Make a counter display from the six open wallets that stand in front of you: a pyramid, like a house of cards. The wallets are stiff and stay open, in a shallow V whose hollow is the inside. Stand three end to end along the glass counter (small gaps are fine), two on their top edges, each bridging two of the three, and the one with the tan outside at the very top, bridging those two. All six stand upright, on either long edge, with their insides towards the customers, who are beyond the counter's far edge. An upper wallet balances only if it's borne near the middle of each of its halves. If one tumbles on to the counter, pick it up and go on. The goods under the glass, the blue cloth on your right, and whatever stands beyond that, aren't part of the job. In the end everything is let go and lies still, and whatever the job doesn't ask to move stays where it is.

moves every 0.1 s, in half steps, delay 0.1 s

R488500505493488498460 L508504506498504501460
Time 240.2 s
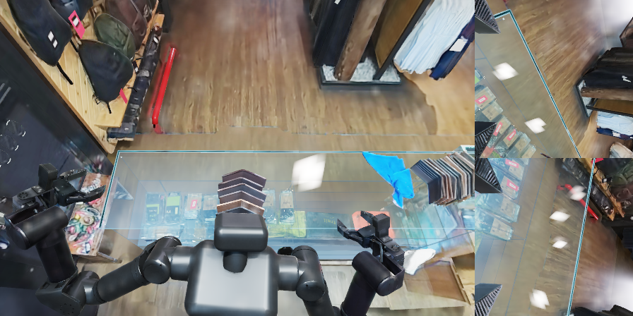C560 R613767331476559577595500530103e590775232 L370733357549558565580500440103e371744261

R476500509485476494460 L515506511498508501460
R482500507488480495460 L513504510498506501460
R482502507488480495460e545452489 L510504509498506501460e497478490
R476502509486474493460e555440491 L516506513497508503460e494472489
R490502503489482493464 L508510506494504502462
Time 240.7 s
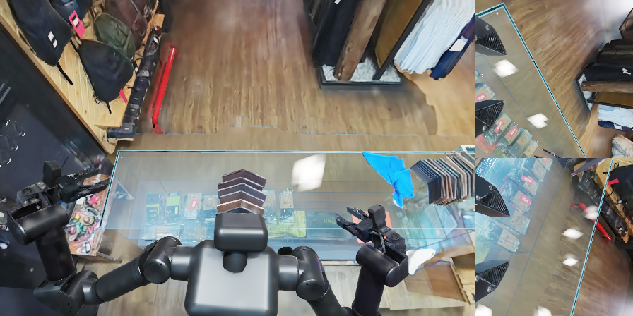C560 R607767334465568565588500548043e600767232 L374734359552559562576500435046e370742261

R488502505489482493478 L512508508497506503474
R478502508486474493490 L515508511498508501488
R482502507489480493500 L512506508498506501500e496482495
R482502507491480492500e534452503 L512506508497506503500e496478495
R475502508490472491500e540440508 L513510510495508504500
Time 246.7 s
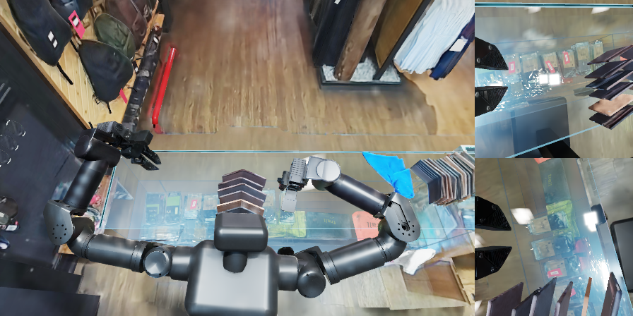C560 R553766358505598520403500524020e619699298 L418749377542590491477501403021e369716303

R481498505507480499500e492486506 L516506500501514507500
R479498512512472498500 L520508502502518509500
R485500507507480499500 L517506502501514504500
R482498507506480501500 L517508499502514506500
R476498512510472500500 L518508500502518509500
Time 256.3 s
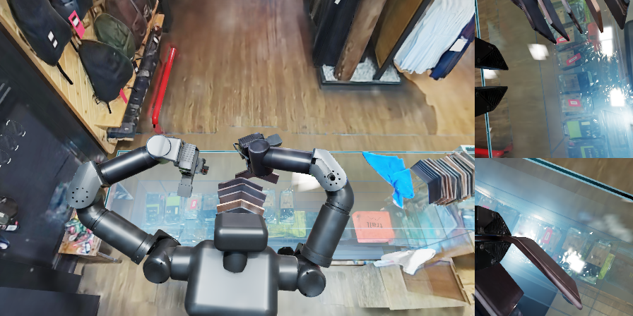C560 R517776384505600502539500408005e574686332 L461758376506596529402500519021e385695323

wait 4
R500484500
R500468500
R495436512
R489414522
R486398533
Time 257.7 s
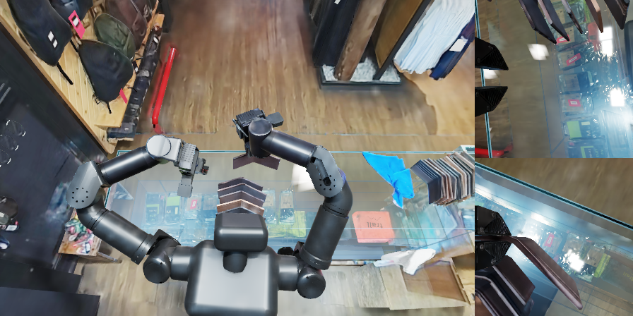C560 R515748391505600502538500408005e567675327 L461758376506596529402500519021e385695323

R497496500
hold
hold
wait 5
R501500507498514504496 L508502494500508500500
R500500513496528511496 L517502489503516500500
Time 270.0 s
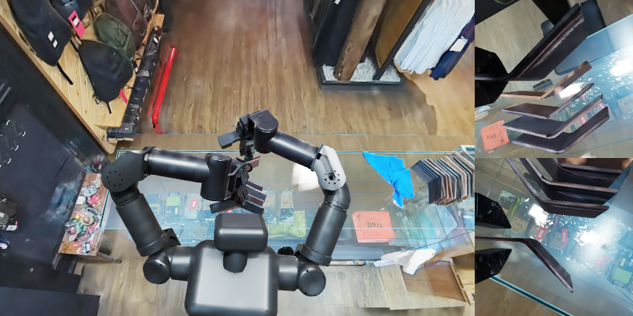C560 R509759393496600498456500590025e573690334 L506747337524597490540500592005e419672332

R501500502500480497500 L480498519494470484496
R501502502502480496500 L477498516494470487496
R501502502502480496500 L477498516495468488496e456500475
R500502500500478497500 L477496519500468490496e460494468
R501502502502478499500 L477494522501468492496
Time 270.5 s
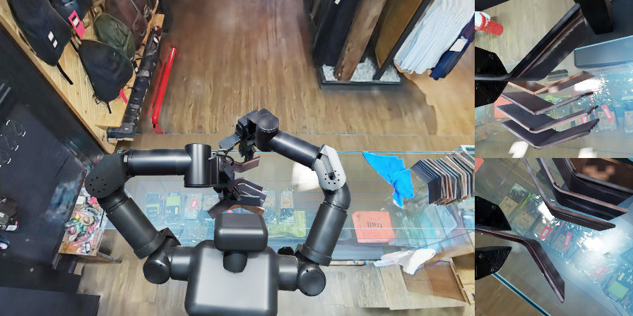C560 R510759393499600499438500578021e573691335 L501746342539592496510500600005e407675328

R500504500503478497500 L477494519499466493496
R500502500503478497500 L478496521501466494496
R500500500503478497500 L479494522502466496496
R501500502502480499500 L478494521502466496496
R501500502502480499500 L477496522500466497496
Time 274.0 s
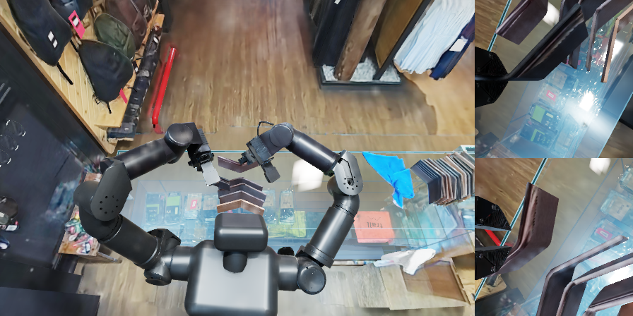C560 R508760390476591534420501441021e585699333 L463747374493598517410501457005e412657307

R492504484501472504500 L483508517496468498496
R490504482498472501500 L480512517497470500496
R489504481497472500500 L477514516498472501496
R487502482497472500500 L479516515498476501496
R486504480496472498500e488488502 L480516514498478501496
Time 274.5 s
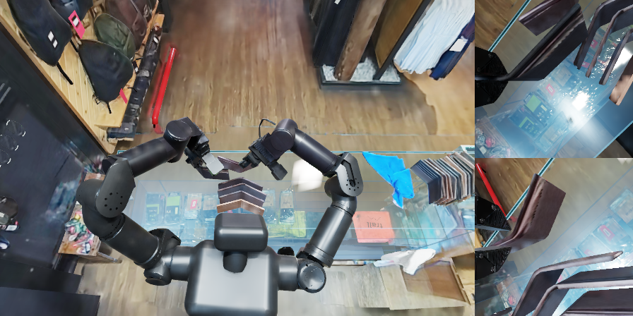C560 R507762386467591526439501421021e585703334 L458749379490599513426501433005e413657308

R486504480495472497500e486478502 L480520514498482501496
R493500482498472491500 L480520514500486503496
R490500482496474493500 L482522513500488503496
R486502480495474491500 L483522511500490503496e496510514
R488504479495474491500e485460494 L482524510498492501496e493510516
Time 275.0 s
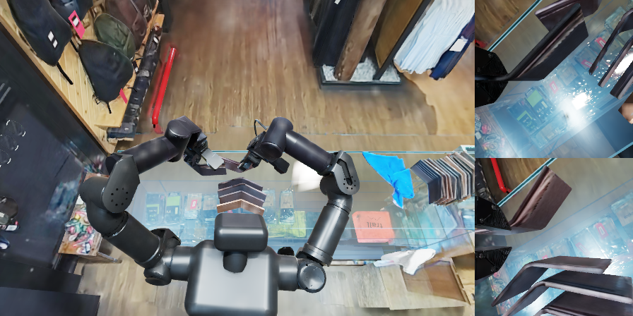C560 R505763383468593515459500409021e581701335 L454753383487598512435501424005e415657311

R488504479495474491500e487442487 L485526507500494500496
R504504489498478486500 L484526508
R500504487498478486500 L484526506500496503496
R496504485498476488500e477452488 L484528506500494503496
R496504485498476488500e477448485 L484528508500494503496
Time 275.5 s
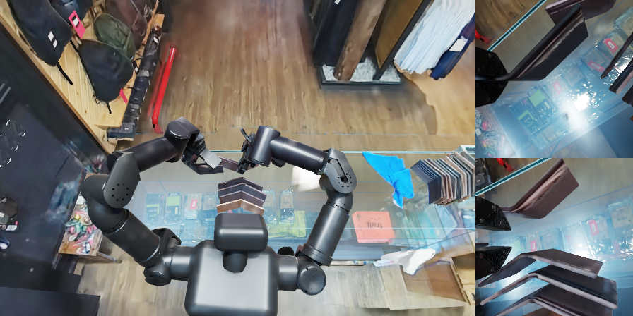C560 R502764378472596504480499402021e577692334 L450758386486598513438502421005e414659313

R504504492500478484500 L484528508497494503496
R500504490500478484500 L484526508500494503496
R497506487500478487500 L485524510500492503496
R497504487500480487500 L484524506500492503496
R499504493501488492500 L488518505
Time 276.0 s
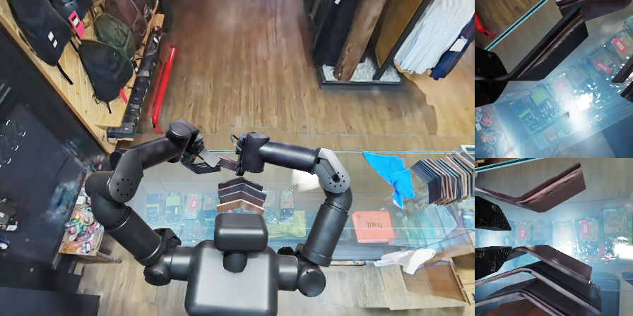C560 R502764376482598500498500400021e572685332 L447763389484598513442502418005e415660316

R498502494501488492500 L490518503498494501496e497510513
R499504493501486492500 L491520505498492501496
R497504490499486493500 L491518505498494501496
R500502490499488493500 L494516505498494501496
R499502493501488492500 L492514506498492501496
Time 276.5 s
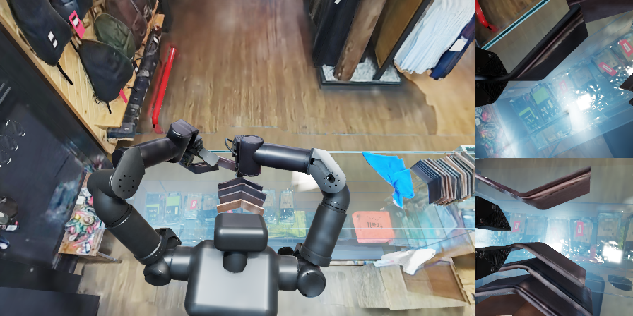C560 R501765375488599499510500401021e569682332 L445767391483598512447501415005e415662319

R499502493502488493500 L491516505498492501496
R499504493501490494500 L491514505500494503496
R501502494501492494500 L493512504500494503496
R499502496501492494500 L495512504500492500496
R499502496501492494500 L495512504500494500496
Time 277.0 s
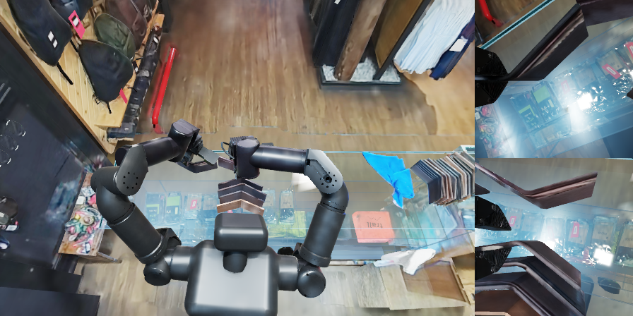C560 R501766374493600499519500402021e567681331 L444769392481598511453501412005e417663321

R499502496499492496500 L494510502498494501496
R499502496499494496500 L494508502498494501496
R499502496502494496500 L494508502
Re499508506 L496508501498496501496
R500502497500496497500e502510506 L496508501
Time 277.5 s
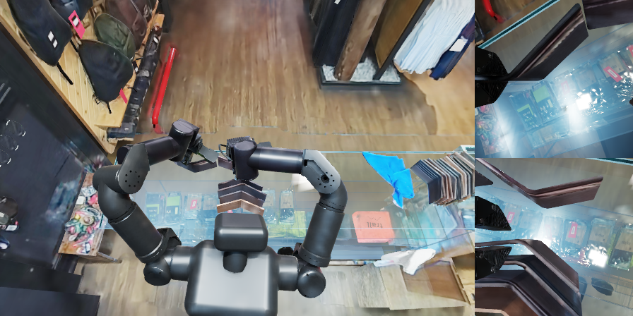C560 R501766373496600500525501403021e565680331 L443770393481598510456501410005e417663322

R499504493 L496508501500496503496
R499502496499496498500 L496506501501496502496
R499500496500496497500 L497506500500496500496
R500500497500496497500 L497508500498496501496
R500502497500496497500 L496508501498494501496
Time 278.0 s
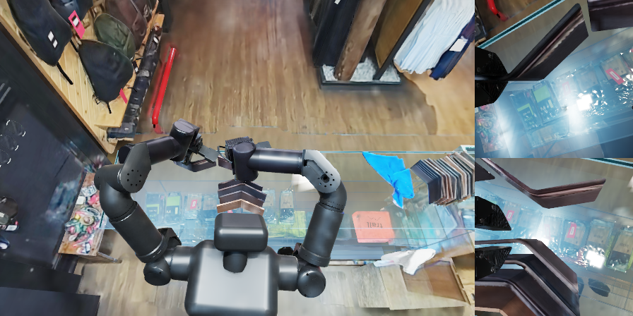C560 R500766372497600500528500404021e565681332 L442771394480597510459501409005e418664323

R500502497500496497500 L496508501
R501502494500496497500 L497506500498496501496
R502500496500496497500e499508506 L498506501
R500500497500496497500e499510506 L498506501498496501496
R498504494499496498500 L497508500
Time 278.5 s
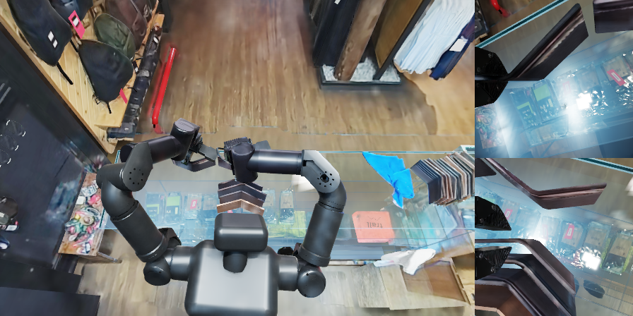C560 R500766372499600500531501405021e565682332 L442772395480597509462501408005e419664324

R500502497 L497506500e494506505
L497504500
hold
hold
hold
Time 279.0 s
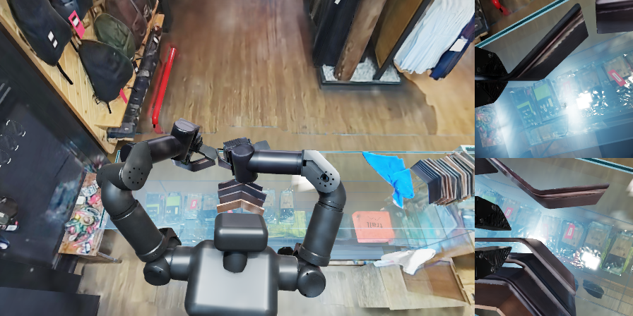C560 R500767372500600500532500405021e565682332 L441773395479597509462500407005e418665325

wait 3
R500510500 L506508501500498500496
R503522500 L508516501
R503526497 L507516499
R503522497 L503512500
R502520499 L502506499
R502522499 L502504499
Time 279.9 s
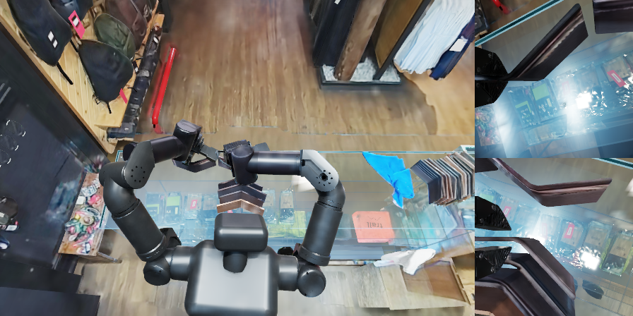C560 R500771372500600500532500405021e565684333 L442775395479597509463500407005e419666327

R502522499 L500504500500500500524
R502520499 L500504500500500500524
R500516497 L500504497500500500520
R499514498 L499502498501500502508
R499508498499500498480e501516507
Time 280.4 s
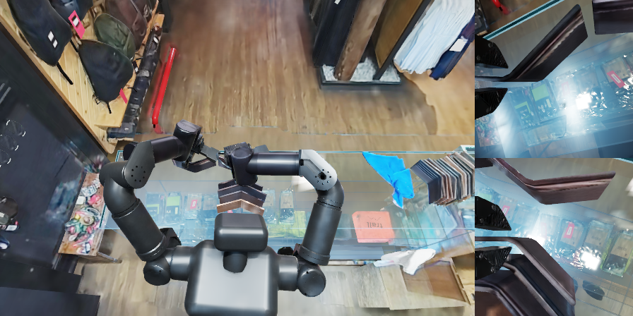C560 R501775372500600500532500405021e565686334 L442775395479597509464501407026e419666327

R502506499499500498480e501514507
R497504497498500501487
hold
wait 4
R499486498 L500490500
R499470498 L500482500
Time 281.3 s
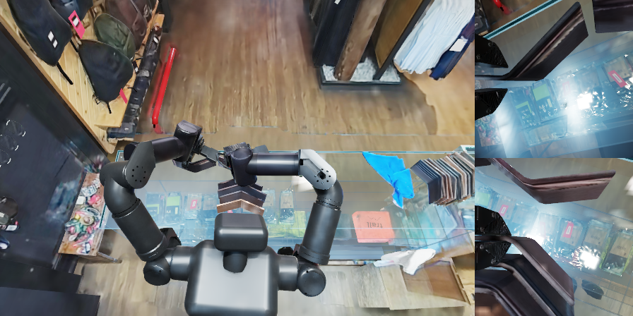C560 R501775372500600500532499405005e565687335 L442775395479597509463501407027e419666326

R502436506 L503466500
R506414513 L503452503e483492483
R509398521 L502442506e481492480
R512394521 L504440505
R511410519 L504450505
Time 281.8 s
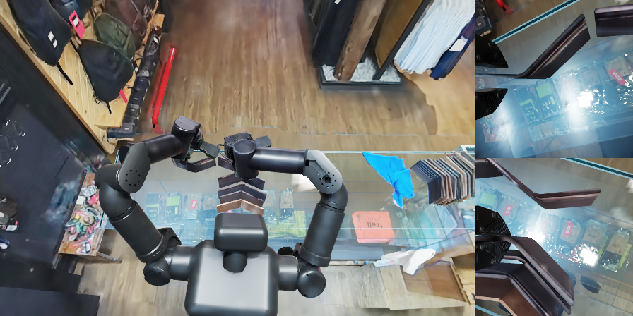C560 R502756373501600498533498406005e566679330 L442765394478597508464500407027e417664323

R508432516e494456468 L502460506
R505464509e493470479 L501478504
R506484511 L501490504
R503498503
hold
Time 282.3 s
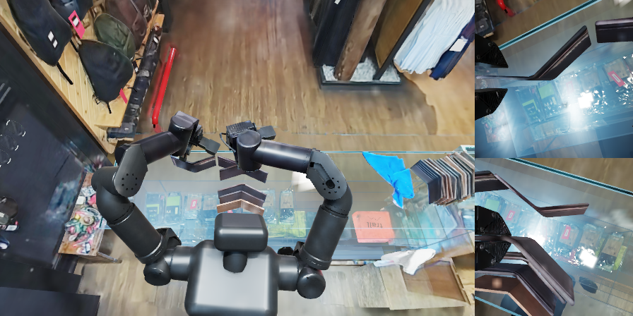C560 R504747375500600500532500405005e567673326 L442759395479597509463501407027e417662320

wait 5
R508500504500510503496 L512502495500514500493
R518502509498518507496 L521502491501526502493
R523502512498522510496 L525504487503532503494
R522504511497524513496 L525502487501532504500
R520504509499522511496 L525502487501532504500
R523504509499522511496e525504495 L524502488503532503500
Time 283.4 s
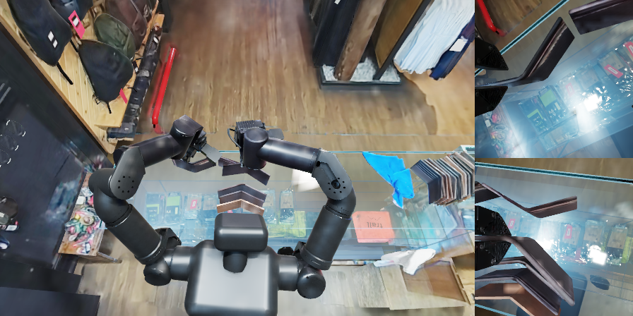C560 R508748377493600499516500401005e570675326 L447760393479596516442501418021e415662319

R522504508499522511496 L525504487503534503500e482504494
R526502512499524508496 L525504487503534503500e481506495
R525502511500522510496 L527506485501532502500
R522502511499522511496 L525506487501532502500
R523502509499524511496 L525502487503532500500
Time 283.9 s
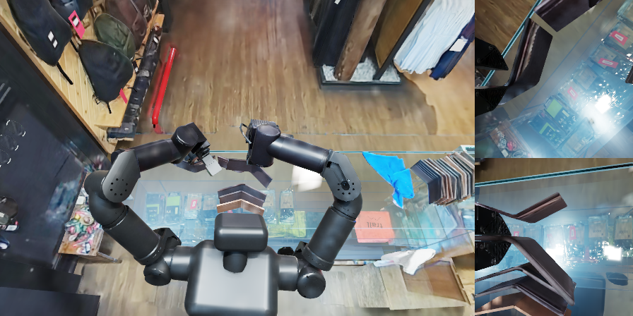C560 R514748380484599501496500400005e576677325 L454760391482595524420500439021e412662317

R522504511502524512496 L525502487503532500500
R522504511502524512496 L525502487504532502500
R522504508502526512496 L525504487503532503500
R522502508502526512496 L527504485501534502500e483510501
R522500508503526513496e528502484 L527504488503532500500e480512504
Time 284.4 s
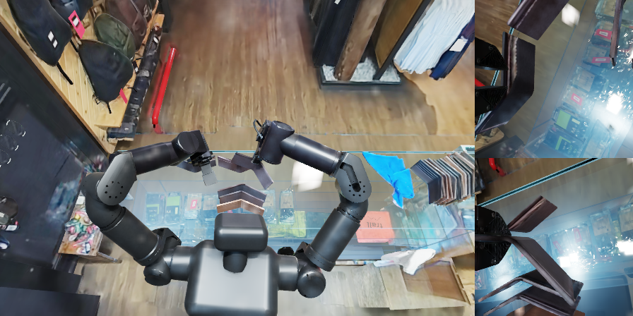C560 R520749383476597508471501404005e584681324 L461760388489594533405500469021e410662316

R523502509503528513496e526496481 L527508485502532499500
R530500514505530509496 L527508483503534500500
R529502510505530509496 L527506485503532500500
R525502508505530509496 L527506485503532500500
R525502508505530509496e524490475 L525506487503532500500
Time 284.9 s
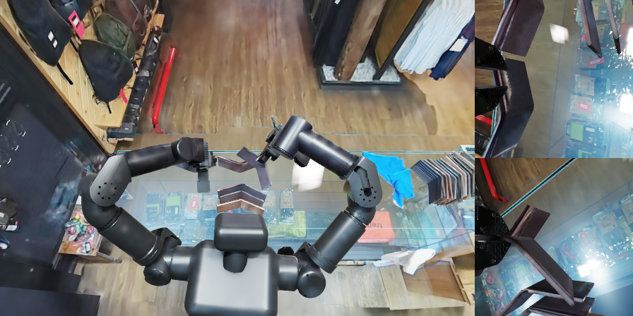C560 R525750384470594518450501413005e591682321 L467761385498593538400500495021e407664316

R525504508504530507496e523480468 L526508484502532499500
R535502510505534503496 L527506485502532499500
R532504507505534503496 L526506484502534499500
R531506506505532503496 L527506485504532499500e482520510
R528508503503532503496 L527506488503532497500e481520511
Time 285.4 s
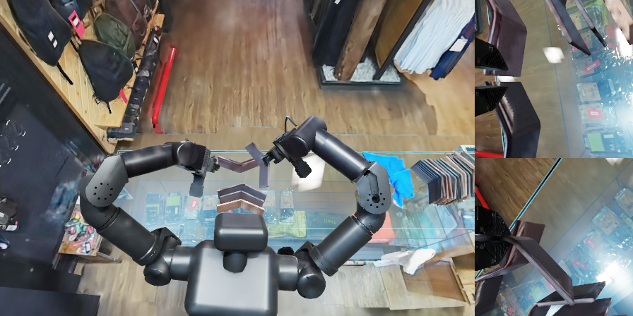C560 R530751386472591530427500431005e596680315 L473761383510591540403500525021e405666317

R528508503501534502496 L529508481500534497500
R528508503503534500496 L527506485503532497500
R528510500500534500496 L528504487503532497500
R527512498499534498496 L526506484500532497500
R527512501497534497496 L525506487499532498500
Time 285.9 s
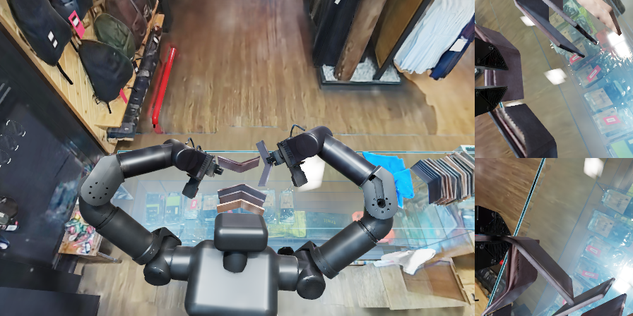C560 R537753387483590539409500460005e600679311 L481762379525589537417500556021e402670319

R524512501496532498496 L525506487499532498500
R523514502493532498496 L528506487500532500500
R520516499492532496496 L527506485500532500500
R521516501492532496496 L527506485498532501500
R521516501490532498496 L527506485496532501500
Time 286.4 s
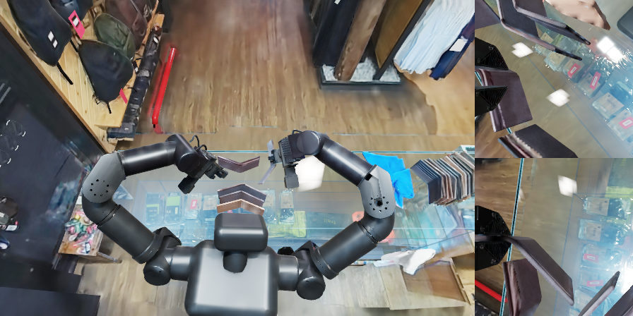C560 R542756388494593537401500486005e599677310 L486762377534589530435500576021e403671322

R521516501489532499496 L527506485497532503500e513512525
R523514502490532500496 L527506485497532503500e516512526
R521516503490532500496 L528508484495532504500
R521516503487532500496 L527508485495532507500
R521518503488532502496 L528508484495530509500
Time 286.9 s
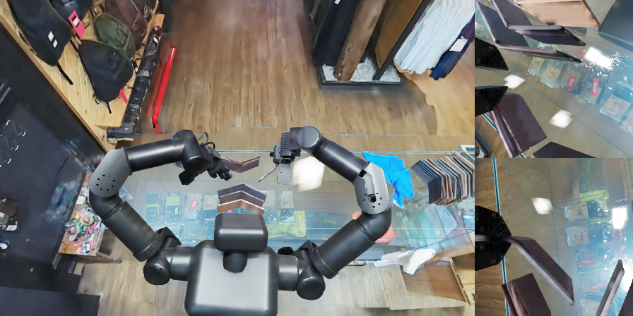C560 R547759388504596529401499515005e596676311 L492763374538591517459500591021e407673327

R521518503488532502496 L528506484495530509500
R521518501488532502496 L527506483496532511500
R520518502491532502496 L526508484497530513500
R521518501490532503496 L526508484497530513500
R520518499490530503496 L527508485497530513500
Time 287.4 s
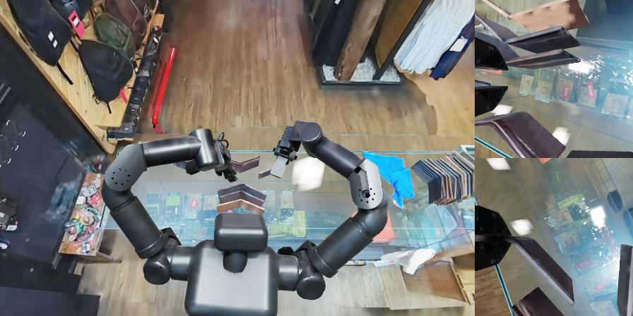C560 R552763389508598518410500543005e595677314 L498763370533594505486500599021e417671331

R521518503491532505496 L527508485499530514500
R517518502491530505496e509518508 L526510484499528514500
R511512501494518502496e509514505 L518508487499518508500
R507512499497518505496 L517506489499516508500
R510510502497524505496 L517506489500520510500
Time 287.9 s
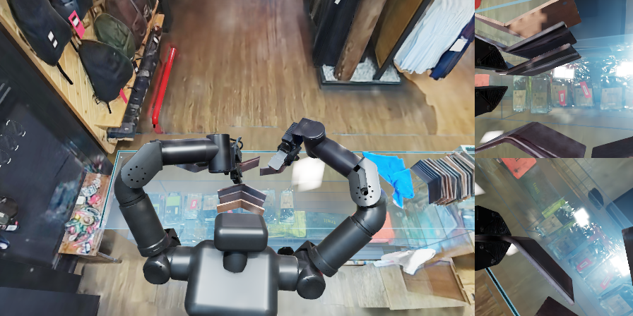C560 R556766390508599510423500563005e596680316 L503764368523597499507500600021e427670333

R511512501495522504496 L519506489500520510500
R510512500495518504496 L517506489499518508500
R508510501495518504496 L517506489501518507500e523510512
R510510502495518504496 L515508490501516507500e519512513
R510510502495516504496 L513510487498514507500
